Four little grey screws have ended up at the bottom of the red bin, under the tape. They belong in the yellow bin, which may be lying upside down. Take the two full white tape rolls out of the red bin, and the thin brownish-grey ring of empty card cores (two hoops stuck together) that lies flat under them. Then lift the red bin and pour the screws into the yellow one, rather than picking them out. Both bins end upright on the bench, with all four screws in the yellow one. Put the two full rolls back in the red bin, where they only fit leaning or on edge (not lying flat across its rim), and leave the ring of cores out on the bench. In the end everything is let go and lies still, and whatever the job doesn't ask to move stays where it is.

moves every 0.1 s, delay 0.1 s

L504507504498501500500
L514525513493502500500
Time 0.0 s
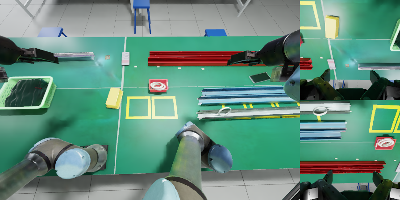C568 R594587329497588548400498499088 L401584328500587550400500499088

L528553525485504501500
L541581532478506501500
L549603531473507502500
L552618522470507502500
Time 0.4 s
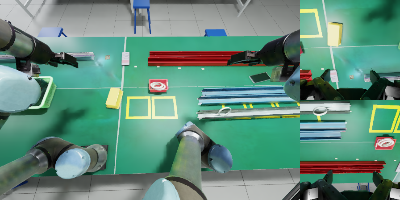C568 R594587329497588548400498499088 L412604337501595532400500504088

L550626510468507502500
L545626496467506502500
L537617484469505503500
L529600476474503504500
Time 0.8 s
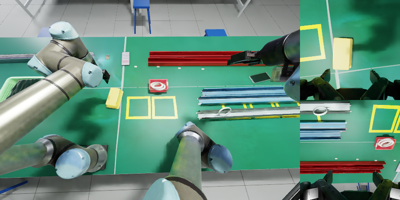C568 R594587329497588548400498499088 L429648339499600493401500512088

L519577476480502503500
L511549482487501502500
L505522492494501501500
L502506498
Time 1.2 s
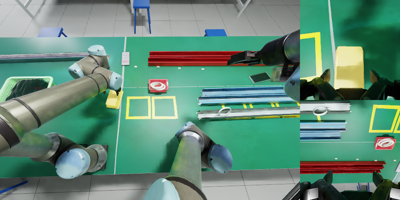C568 R594587329497588548400498499088 L435673332495595470401500515088

hold
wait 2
L499506498
L498511496
L497516494
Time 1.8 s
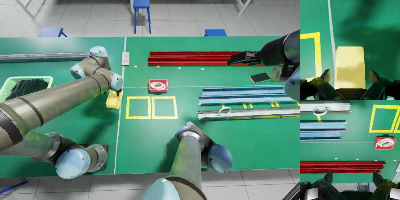C568 R594587329497588548400498499088 L435675331495595469401500515088

L499510496
L499511498
L500512500
L500517500
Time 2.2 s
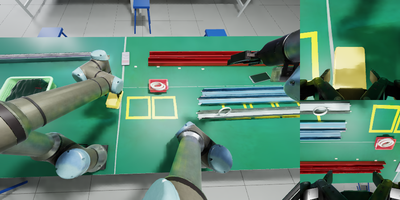C568 R594587329497588548400498499088 L435679330495595469401500515088

L500513500
L500509500
L500505500
L500503500500500500460
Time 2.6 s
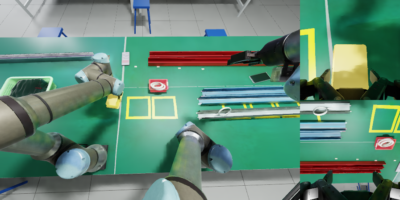C568 R594587329497588548400498499088 L435684330495595469401500515088

L500502500500500500460
L500501500500500500460
L500501500500500500460
L500501500500500500460
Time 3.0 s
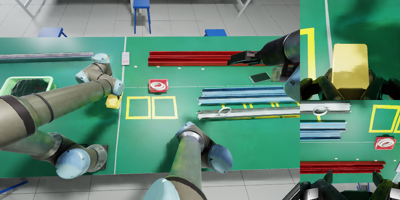C568 R594587329497588548400498499088 L435684330495595469401500515077

L500501500500500500460
L500485500501501499490
L499469500502501498490
L500467501508506494490
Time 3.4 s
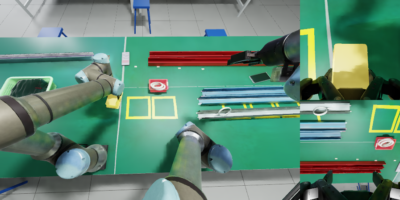C568 R594587329497588548400498499088 L435682330495595470401500516077

L500478502512509490490
L500488502515513488490
L499488502515512488490
L500488502516513488490
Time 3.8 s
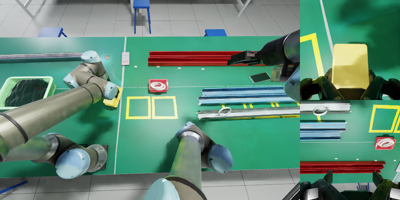C568 R594587329497588548400498499088 L435674331504599484404508528077

L500487501515512488490
L500487501515513488490
L499487501515512488490
L499488501516513488490
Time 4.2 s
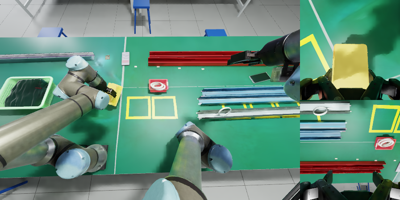C568 R594587329497588548400498499088 L435670331517598501412515544077

L500487501515512488490
L500487501515512488490
L500487501515512488490
L500488501516513488490
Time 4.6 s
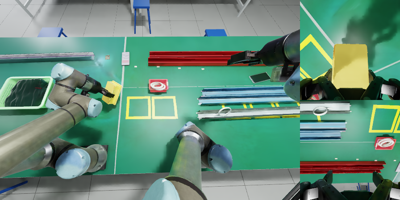C568 R594587329497588548400498499088 L435666331533593515422518560077

L500487501515513488490
L499487501515513488490
L499488501515512488490
L500488501515512488490
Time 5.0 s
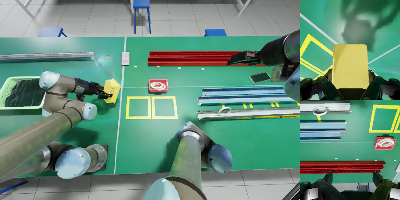C568 R594587329497588548400498499088 L435661332550583525436516575077

L500488500515512488490
L500487500515513488490
L499488500515512488490
L499487501515512488490
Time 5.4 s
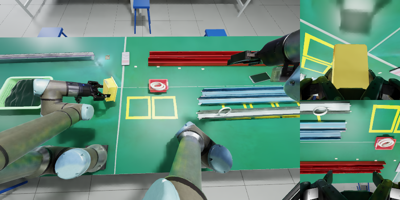C568 R594587329497588548400498499088 L435657332566568531451509587077

L499488500515512488490
L500492500510508492490
L500496501505504497490
hold
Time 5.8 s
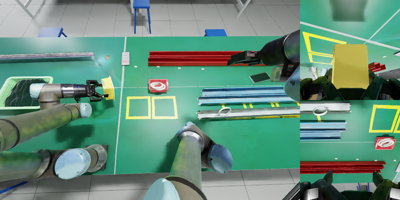C568 R594587329497588548400498499088 L435653332578555531462501593077

hold
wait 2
R496502505500497501500
R486508520501489502500
R468517540503478505500
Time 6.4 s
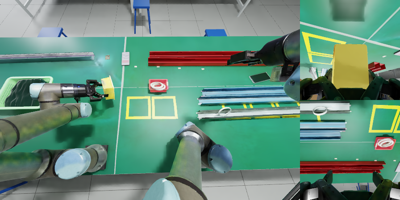C568 R593588330496588548400497496088 L435653332578555531463500593077

R445527558506466507500
R419538567507457510500
R393547567509451512500
R368556556510447515500
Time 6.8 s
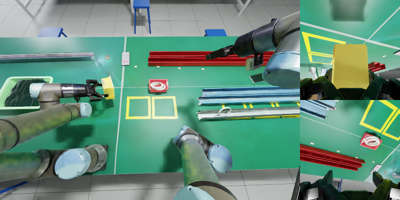C568 R571598350467583546411490455088 L435653332578555531463500593077

R408539531507465511500
R396543517507464512500
R378550501508461514500
R389546498507466513500
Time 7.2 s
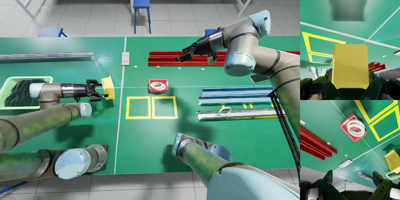C568 R533614362436571529447486416088 L435653332578555531463500593077

R391546480507468514500
R385549463507467517500
R397546464506470514500
R412541454504475514500
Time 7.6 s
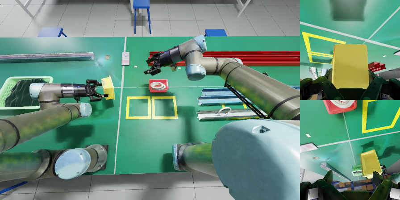C568 R489632355416555501492489401088 L435653332578555531463500593077

R418539444504477514500
R400549424505471518500
R430537435503479514500
R459524457502487509500
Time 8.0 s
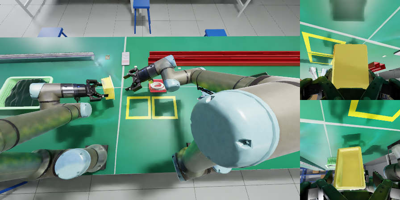C568 R458647334411539477523496403088 L435653332578555531463500593077

R483511481500495504500
R495503495
hold
hold
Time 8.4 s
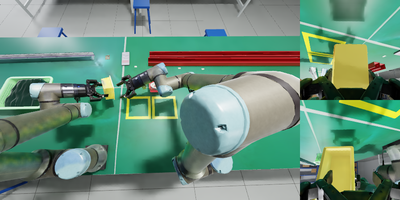C568 R451651327411534470531498405088 L435653332578555531463500593077

hold
R497501497500500500460
R493502496500500500460
R491502495500500500460
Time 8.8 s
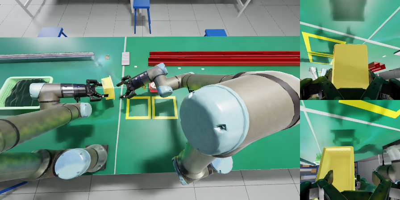C568 R450651326411534470531498405077 L435653332578555531463500593077

R492502495500500500461
R493501496500500500477
R494502496500500500486
R494502498
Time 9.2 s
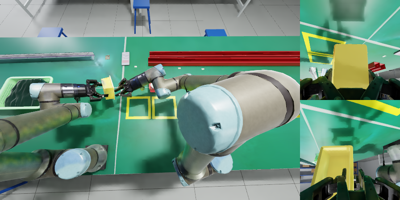C568 R448651324411534470531498405030 L435653332578555531463500593077

R495502498
R495502498
R495501499
R496501499
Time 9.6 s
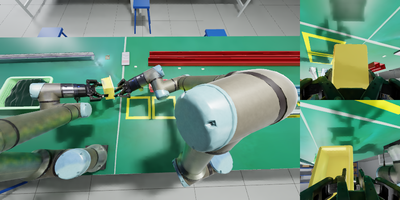C568 R446652324411534470531498405030 L435653332578555531463500593077

R496501500
R497501499
R497501499
R497501500
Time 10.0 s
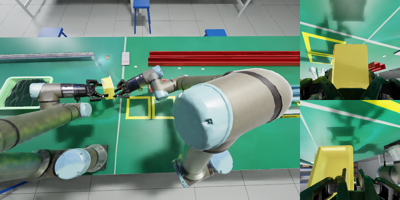C568 R445652323411534470531498405030 L435653332578555531463500593077

R497502500
R497501500
R497501499
R497501499
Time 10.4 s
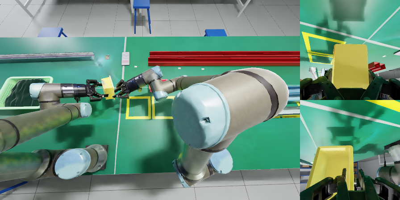C568 R444653323411534470531498405030 L435653332578555531463500593077

R497501500
R498501500
R498500500
R498501500500500500470
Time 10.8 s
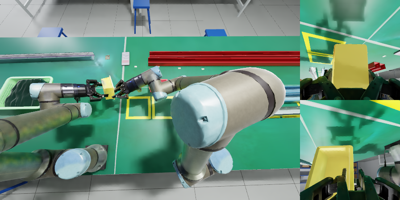C568 R443653323411534470531498405030 L435653332578555531463500593077

R497501500500500500470
R498501500500500500473
R499500499500500500489
R499499499500499500491
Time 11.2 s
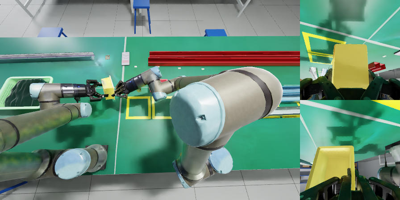C568 R442654323411534471531498405010 L435653332578555531463500593077

R499499499500499500491
R499499499500500500491
hold
hold
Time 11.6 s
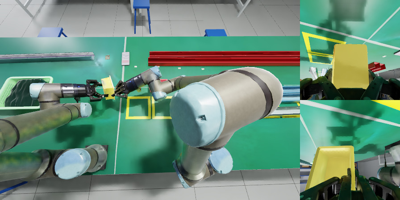C568 R442654323411534471531498405010 L435653332578555531463500593077

hold
hold
L500500500500500500514
L500500500500500500511
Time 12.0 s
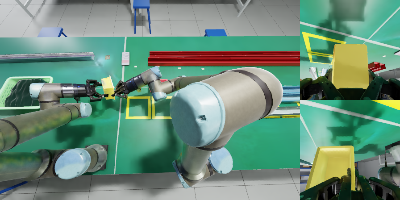C568 R442654323411535471530498405010 L435653332578555531463500593077

L488492496500499500511
L477484491500499500507
L461474491498493501500
L456471494495487503500
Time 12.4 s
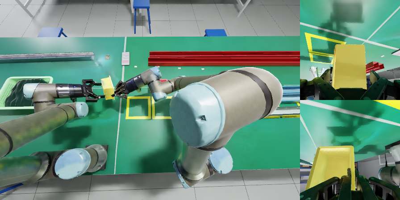C568 R442653323411534471531498405010 L430650330577555532462500592087

L451469498493481504500
L451470499493480505500
L450470499493480505500
L450470499493480505500
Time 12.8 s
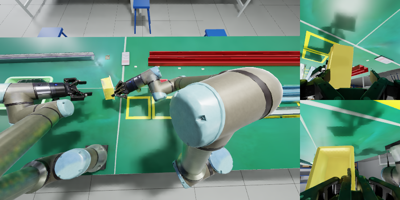C568 R442653323411534471531498405010 L413639329566562543443505582087

L450470499493479504500
L450470499493479504500
L450470499493479505500
L450470499493480505500
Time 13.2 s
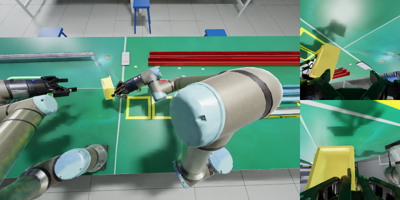C568 R442653323411534471531498405010 L395628329550569552423507564087

L451471498493479505500
L450470498492479504500
L451470498492479505500
L450470498493480505500
